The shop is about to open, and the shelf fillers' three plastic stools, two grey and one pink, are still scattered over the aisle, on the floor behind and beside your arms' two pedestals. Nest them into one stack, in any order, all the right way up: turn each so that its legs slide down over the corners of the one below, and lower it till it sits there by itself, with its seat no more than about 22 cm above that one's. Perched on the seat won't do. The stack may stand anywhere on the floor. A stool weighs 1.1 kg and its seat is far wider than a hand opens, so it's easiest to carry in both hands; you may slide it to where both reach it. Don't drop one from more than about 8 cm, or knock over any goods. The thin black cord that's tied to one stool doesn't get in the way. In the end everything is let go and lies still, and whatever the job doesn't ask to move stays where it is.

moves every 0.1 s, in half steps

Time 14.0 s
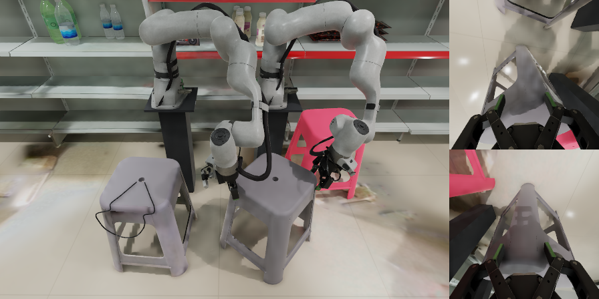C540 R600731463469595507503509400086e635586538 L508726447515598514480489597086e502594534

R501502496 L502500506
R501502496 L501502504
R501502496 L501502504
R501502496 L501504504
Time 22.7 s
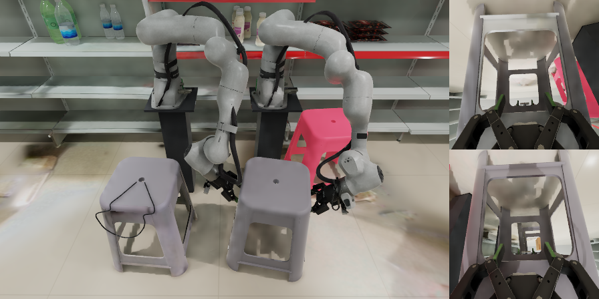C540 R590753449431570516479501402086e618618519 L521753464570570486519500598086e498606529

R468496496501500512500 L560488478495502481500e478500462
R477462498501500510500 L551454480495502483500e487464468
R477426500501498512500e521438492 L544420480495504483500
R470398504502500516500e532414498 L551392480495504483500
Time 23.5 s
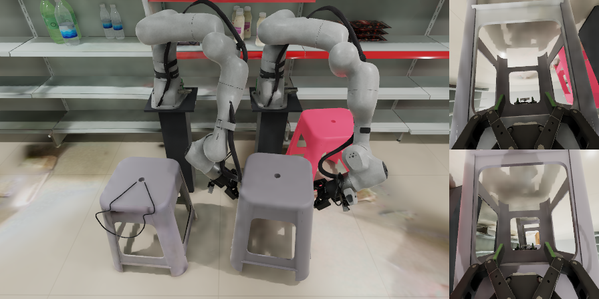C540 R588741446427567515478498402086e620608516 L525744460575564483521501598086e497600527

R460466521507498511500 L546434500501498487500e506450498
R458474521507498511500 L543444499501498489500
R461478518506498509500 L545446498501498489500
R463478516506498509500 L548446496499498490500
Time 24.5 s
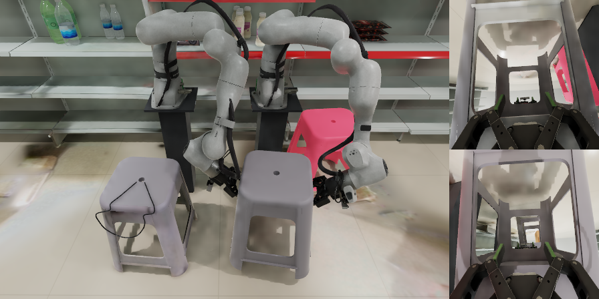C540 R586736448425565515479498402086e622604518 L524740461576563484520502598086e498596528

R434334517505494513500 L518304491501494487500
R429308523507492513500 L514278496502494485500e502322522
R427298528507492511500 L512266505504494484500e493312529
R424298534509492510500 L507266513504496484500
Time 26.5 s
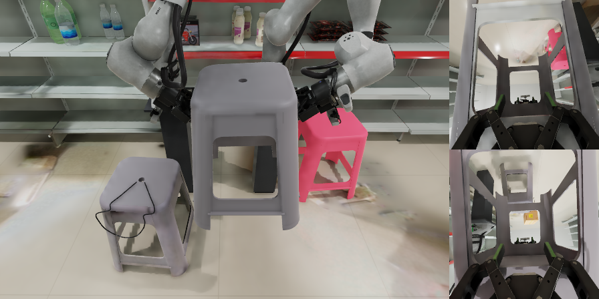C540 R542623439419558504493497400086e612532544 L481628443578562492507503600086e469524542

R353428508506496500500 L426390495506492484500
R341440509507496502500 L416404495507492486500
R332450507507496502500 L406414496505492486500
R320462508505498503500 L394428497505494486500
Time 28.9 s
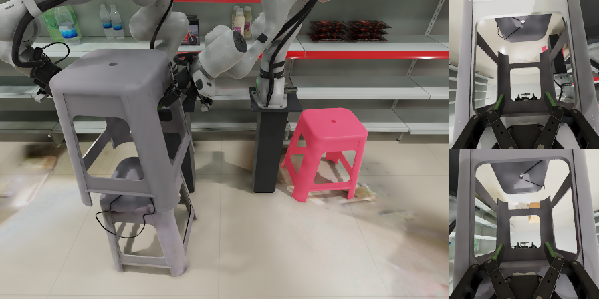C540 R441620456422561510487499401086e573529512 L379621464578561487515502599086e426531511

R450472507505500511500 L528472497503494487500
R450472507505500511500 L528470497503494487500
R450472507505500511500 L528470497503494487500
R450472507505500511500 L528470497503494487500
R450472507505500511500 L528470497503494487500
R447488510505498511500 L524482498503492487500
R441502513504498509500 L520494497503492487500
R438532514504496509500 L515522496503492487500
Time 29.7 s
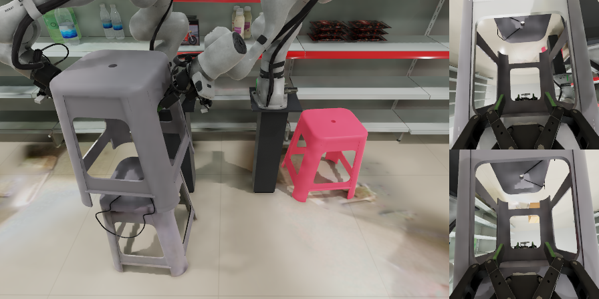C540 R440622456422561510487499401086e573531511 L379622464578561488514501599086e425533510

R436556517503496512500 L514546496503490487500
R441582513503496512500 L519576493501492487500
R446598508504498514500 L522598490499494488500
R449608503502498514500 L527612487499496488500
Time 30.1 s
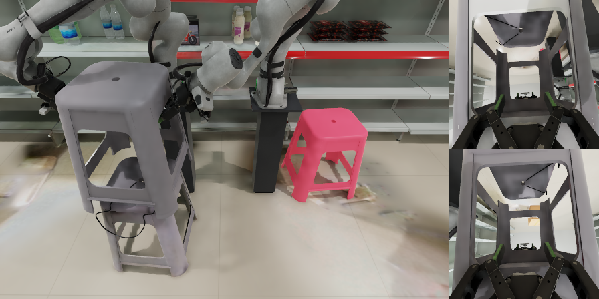C540 R439637458422562509489500401086e571538504 L378636465579560491512500599086e422539505

R450614499502500514500 L527618485499496490500
R448616497501500512500 L525622485497496490500
R447618495499500513500 L523622484497496490500
R445620494499500513500 L522622482496496491500
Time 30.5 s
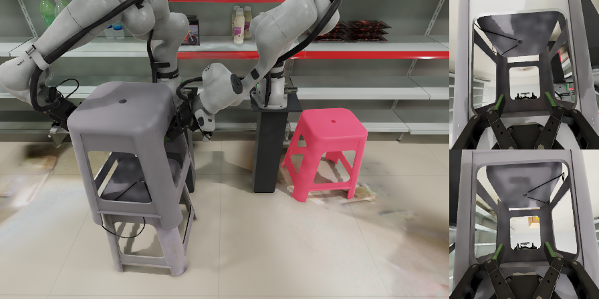C540 R440658458422562509489501401086e570553495 L378657465579560492511499599086e419551497

R444624492499500513500 L522622482496496491500
R444626492499500513500 L522624482496498491500
R444630492499500513500 L522624480496496491500
R446626491499500513500 L524620479495496489500
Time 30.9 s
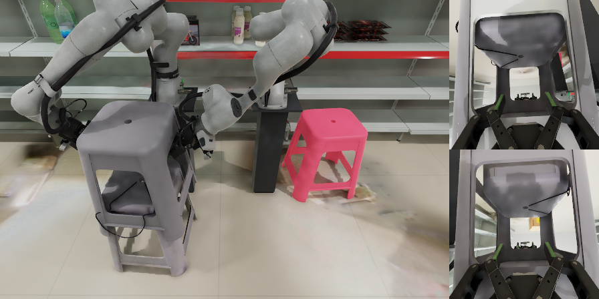C540 R440679458422561510488502401086e569570488 L378679466579561491512498599086e415564492

R446620491497500511500 L523614477495496489500
R446604491497498511500 L523596477495496489500
R446586491496498509500 L523582477496496491500
R446572491498498509500 L524570479496496491500
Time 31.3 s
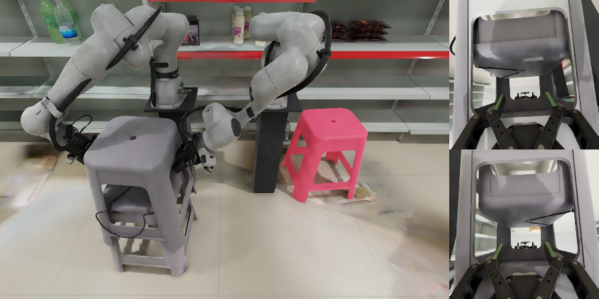C540 R440697458421560510488502401086e567586485 L378697466579560491512499599086e411577490

R448562491498498509500 L525562479496496491500
R456552491498498509500 L522554480496496491500
R463544491498498509500 L518548481496496491500
R475536490498500509500e484548502 L510540483496496491500
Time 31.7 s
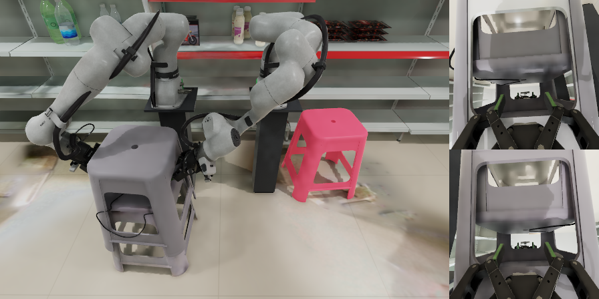C540 R439708458420560510489501401086e565595485 L378707465580560492511499599086e409585490

R488528487498500507500e492538502 L500534484496496491500
R500522485500500506500 L488528485496498491500
R512520484 L476526486496500493500
R514512484 L473516484496500493500
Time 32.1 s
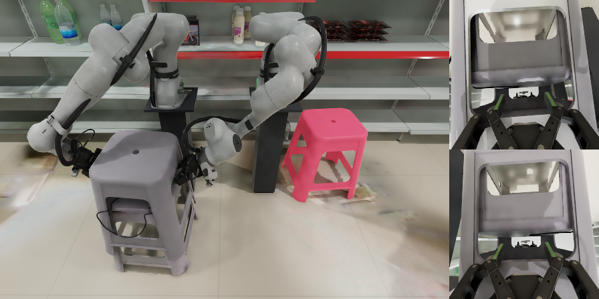C540 R441713458420559510488501401086e566599486 L377713466580559493509499600086e406591490

R516508483 L471506483496502493500
R509504487 L476492479496502493500
R505504488 L482490480497502495500
R502506491 L487490483
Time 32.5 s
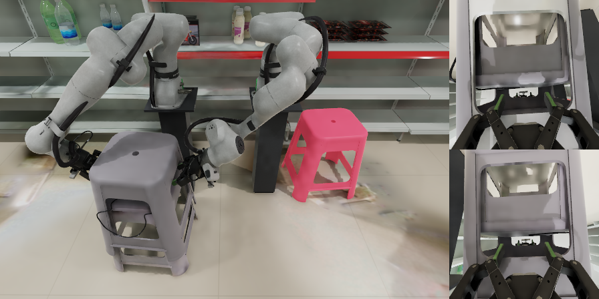C540 R442713457419558510488501401086e567599486 L375714465581558493509500600086e403593491

R502506491 L490494486e475492509
R502506491 L491494488
R502506491 L491494490
R500506494 L488494493
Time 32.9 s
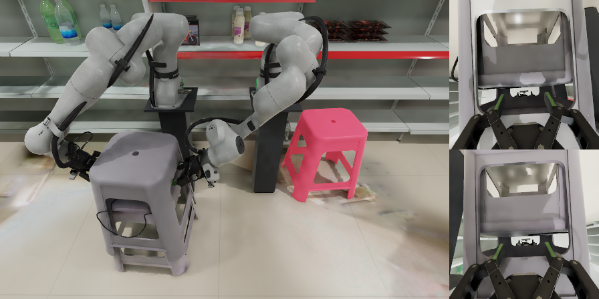C540 R443713456419558510488500401086e567599486 L374714464582557492510500600086e401593492

R501506496 L491492496
R499504496 L495494497
L501494498
L503494497
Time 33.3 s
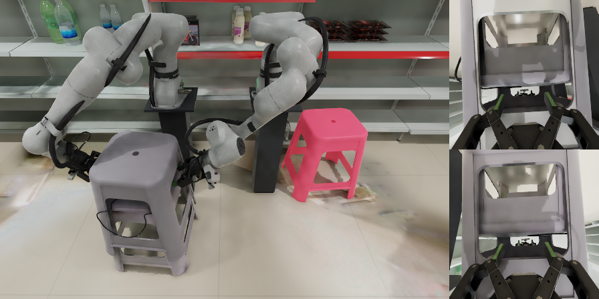C540 R443714456419557510489500401086e568601486 L373714464582556492510500600086e399593493

L503496497
hold
hold
hold
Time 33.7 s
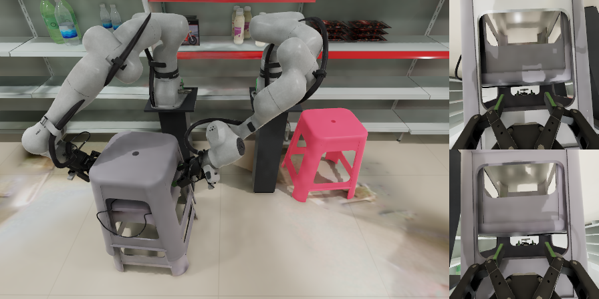C540 R442714456418557509489500401086e568601486 L373713463583556492509500600086e399593493

L501502504
L501502504
L501500504
hold
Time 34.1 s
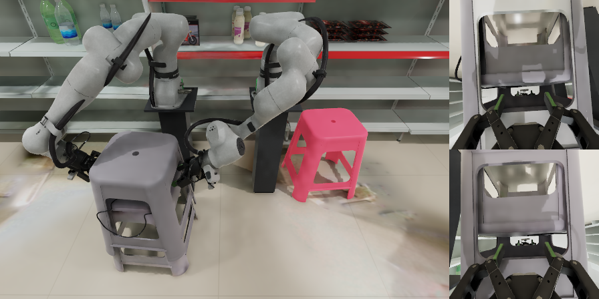C540 R442714456418557509489500401086e568601486 L373713463582556492510500600086e399592493

hold
hold
hold
hold
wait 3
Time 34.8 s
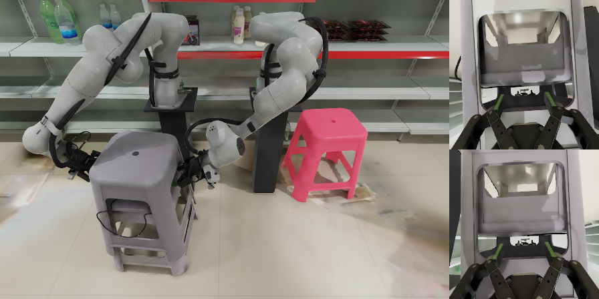C540 R442714456418557509489500401086e568601486 L373713463582556492510500599086e400592493

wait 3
R522498498498500492500 L484500502500500508500
R542498495498500486500 L469500502500500515500
R579490494496500478500 L453494504502500522500
R610480494497500472500 L443490503503500526500
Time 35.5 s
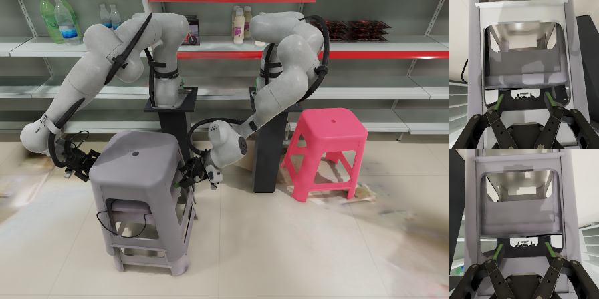C540 R447714454421560509489499401086e569596486 L369714464578562492510500599086e401590492

R646456499497496466500 L451460503503500528500
R674436502501494463500 L464434503503500526500
R693420509502492460500 L481406505502500524500
R703414517503492458500 L493388504502500524500
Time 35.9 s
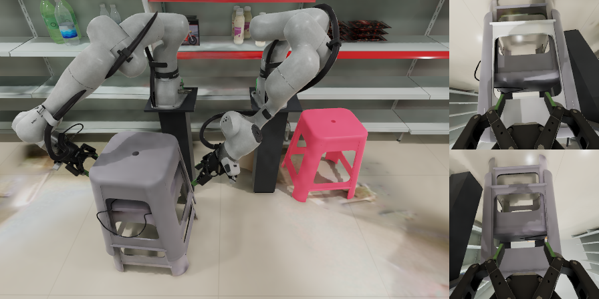C540 R468706450430571505491498400086e574578488 L362705464569572494510499599086e407583491

R706412522503490456500 L500378506500500523500
R704414529505490457500 L504374507500500523500
R701416532506490459500 L504374509500502523500
R701420532506490461500 L504374509501502520500
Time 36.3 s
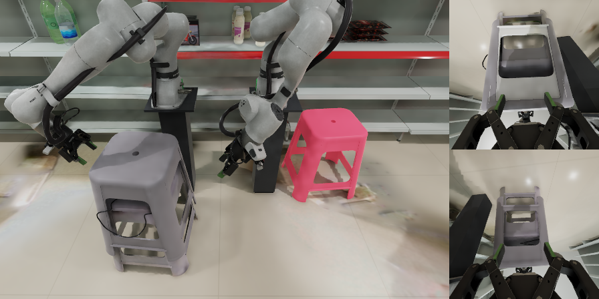C540 R496695449443582502494499400086e578553496 L361687464559580495509500600086e419569491

R701428534507488463500 L504376509501502520500
R701436534507488465500 L504378507501504520500
R700444536508486467500 L515388502501504520500
R698452539508484469500 L525398500503504518500
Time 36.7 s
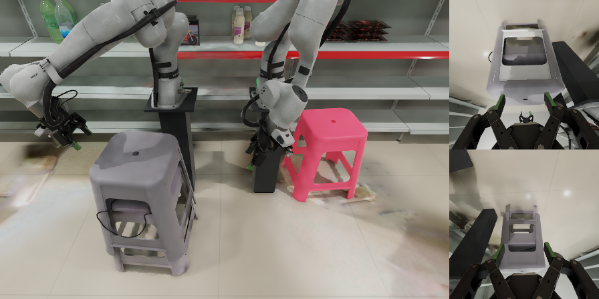C540 R525686450456590500499500400086e578535509 L361670465550586495508501600086e430557494

R695462542509484473500 L547418496502504516500
R695470542510484475500 L563434494502504514500
R694480544510484477500 L585456492503504512500
R694488544509482479500 L599470493503504510500
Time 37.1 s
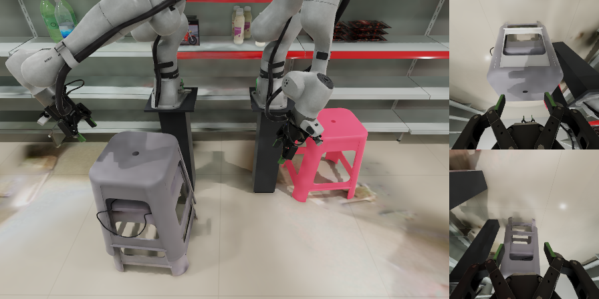C540 R554681452467594500506502400086e579526518 L371661464544590496508501600086e443549500

R692496545509482481500e548482547 L611482491502504508500
R690500545510482483500e559492542 L619488489502504506500
R688504548510480485500 L620490485500506506500
R687506550511480487500 L621490479497506505500
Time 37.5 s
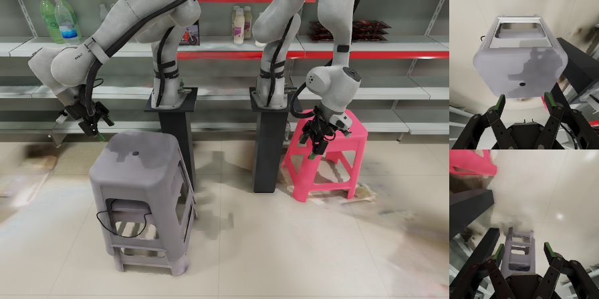C540 R584680457475597499514503401086e586524525 L389660464541591500507497600086e458545507

R677506553511480487500 L620490475495508505500
R670504557511480487500e557506537 L620490475493508506500
R664504566511480487500e561506542 L620490475493508504500
R663506577511480487500 L620490475495508503500
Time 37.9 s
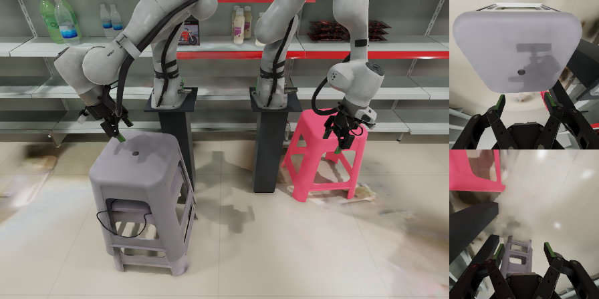C540 R610680465482598501522505403086e593525530 L408660462539592500507498600086e472543518

R656508589510478489500 L619488473495508503500
R648512598510478489500 L619488471495508503500
R639512610512478489500e551508551 L619492471493508504500
R635510622512480489500e552508557 L619494471493506504500
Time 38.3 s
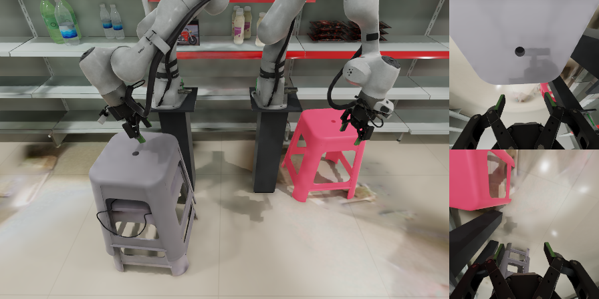C540 R634680479488599503532507405086e599525537 L427661461537593500507498600086e482542529

R632510633512478491500 L617502471494506502500
R627510638510478491500 L615508472494506502500
R622512642512478491500 L611518473494506500500
R618512643512480491500 L609530475496504499500e532512541
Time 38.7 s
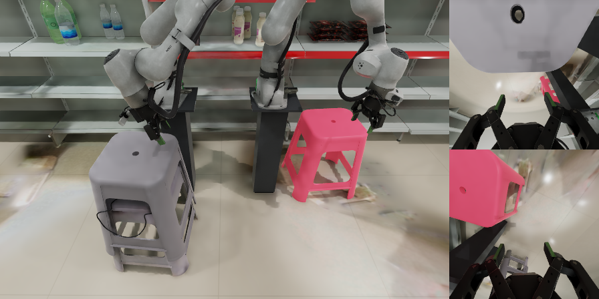C540 R654679500493600506541508409086e604525546 L445663459536593499506498600086e488542539

R613516646513478493500 L608542478
R607522648511478493500 L606548478495504497500
R597530650511476495500 L607554476495502495500
R590538652509476496500 L607558474494502493500
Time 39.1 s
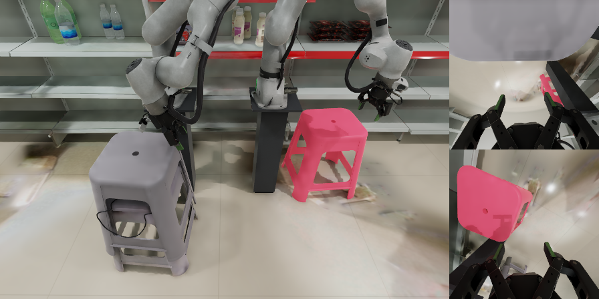C540 R671679523496599510550511414086e609526556 L461671461538593500505498600086e491544543

R579546657508476498500 L606564472496500493500
R573550659508478498500 L604570471497500495500
R562554664508478498500 L602574469497500495500
R554558666506478498500 L599580468
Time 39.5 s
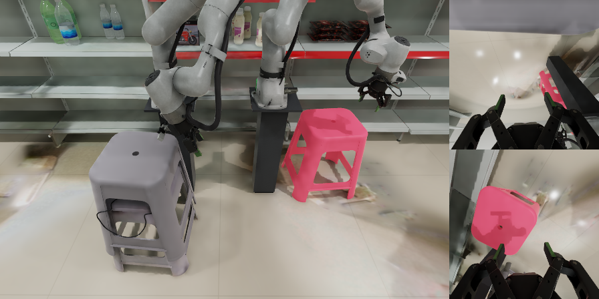C540 R682682548497599513558513419086e614529567 L477680462542591500502499600086e494548544

R545562670506478500500 L597584466497500497500
R539566672504478501500 L595586467497500497500
R536568675504478501500 L597588466497500495500
R534570675504478501500 L596590464
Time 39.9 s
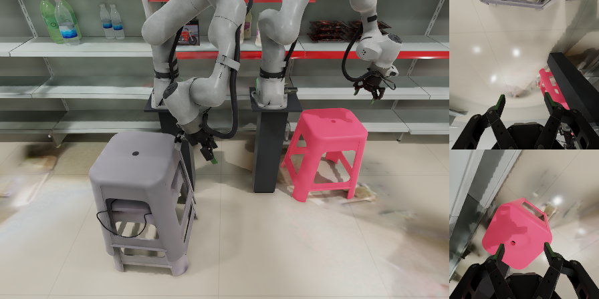C540 R688688575496599516566515427086e617534580 L493690462544590501499499600086e498555545

R530566662502482501500 L590584464497502495500
R528564648502484501500 L584580466497500497500
R524558622502488501500e516568591 L571570465
R523554604502490501500e512566586 L563562465497502497500
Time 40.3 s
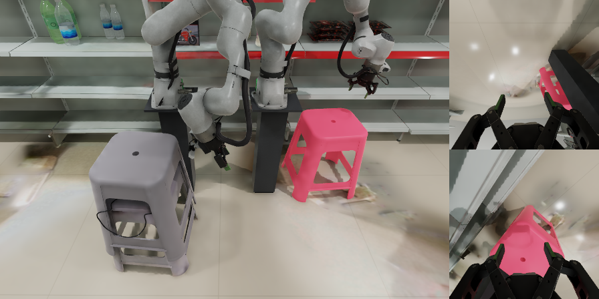C540 R691693599494598517572516433086e619541592 L505700462545589502497499600086e501562544

R520548577500492500500 L551552464497504497500
R518544559500492500500 L541546467498504494500
R514538538 L531536467499506496500
R510534524e498544556 L522530467499506496500
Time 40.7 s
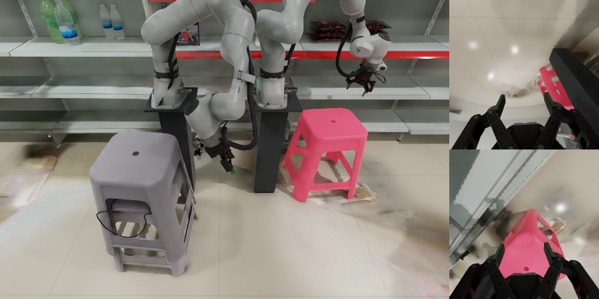C540 R693696608493598518574517435086e619545599 L510704462546589503496499600086e503566544

R507528511e496536549 L517524469497506497500
R505524505 L513518470497506497500
R503524503 L511516470497506497500
R500524500 L511516472497506497500
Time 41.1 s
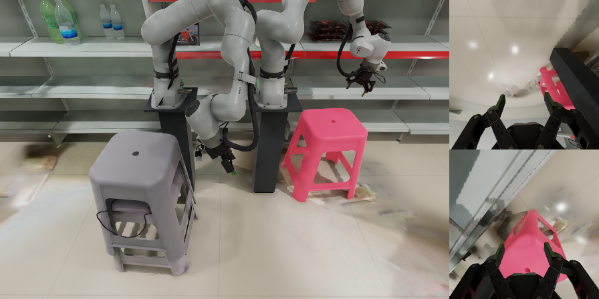C540 R694696610493598518573517434086e618547603 L511705461547588502496499600086e503567544

R501522498 L509516473497506497500
R501522498 L507516478
R499520498 L504512484
R500516500 L502506491
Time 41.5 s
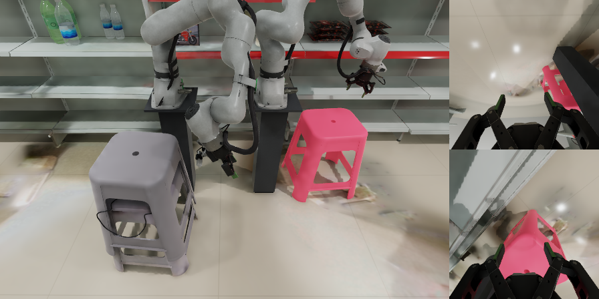C540 R694699609493598518574517435086e619549604 L511707458547588500498500600086e503569542

R501508502 L503502497
hold
L502496501
R500496500 L501494502
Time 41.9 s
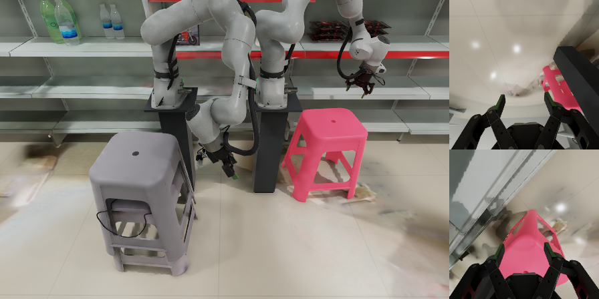C540 R694700610493598517575517436086e619550605 L512708458547588500499501600086e503570542

R499496498 L499494502
R498496499 L499494502
R498496499 L499494502
R496498501 L499494502
R496498501 L499494502
R496498501 L499494502
R496498501 L499494502
R496498501 L499494502
R496498501 L499496504
R496498501 L501496504
R496498501 L501496504
R496498501 L501496504
R496498501 L501498504
R498496501 L501498504
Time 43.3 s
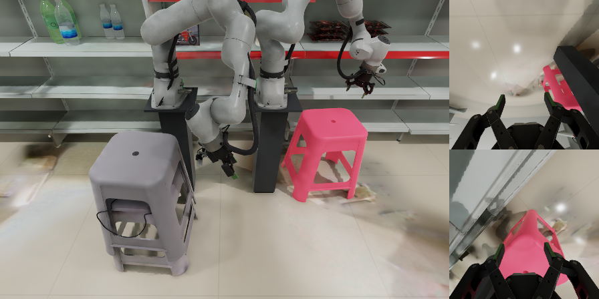C540 R694700609493598517575517436086e619550605 L512707458548588500499501600086e503570542

R498496501
hold
hold
hold
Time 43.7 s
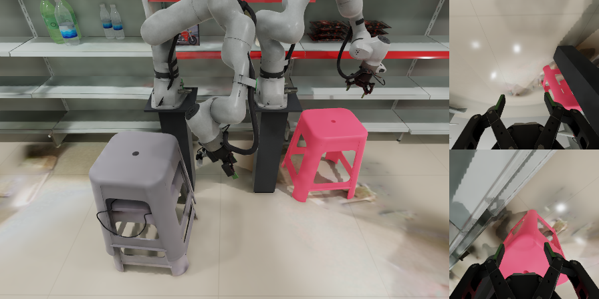C540 R694699610493598517575517436086e619550605 L512707458548588500499500600086e503570542

hold
hold
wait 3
R499526498
R497550497
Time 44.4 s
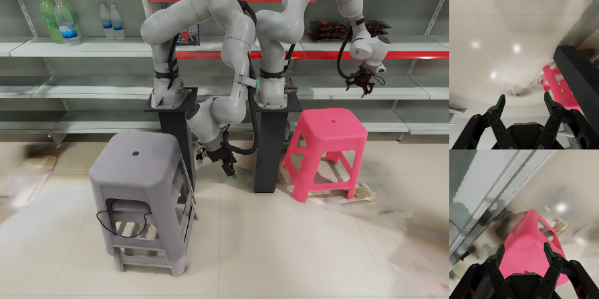C540 R693700610493598518574518436086e619550605 L512707458548588500499501600086e503570542

R497584495e520568530
R499614490e525596541
R507634488495498497500
R513644488493496496500
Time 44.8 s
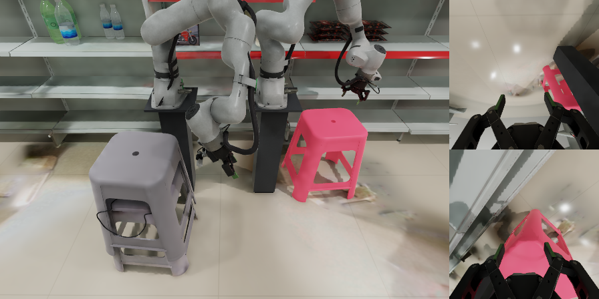C540 R689711609491597521573521435086e622558607 L512707458548588500499501600086e503570542

R518638489492496494500
R518630489492496494500e514628544
R513596480494498493500e503602543
R509566471494496493500
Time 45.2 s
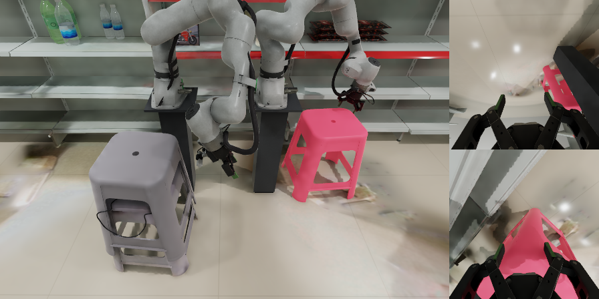C540 R688727607492598519574519435086e625570610 L512707458548588500499501600086e503570542

R506540461495498495500
R507522457495500497500
R514516436492506500500e489542530
R519516414490510501500e491548527
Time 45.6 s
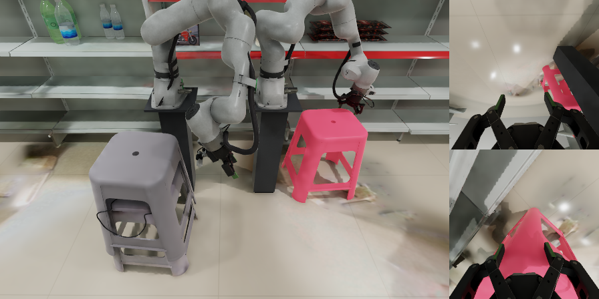C540 R688728603492598520572519433086e625573611 L512707458548588500499501600086e503570542

R525518398486512502500
R528520395484512502500
R531520397484514502500
R531522399484516502500
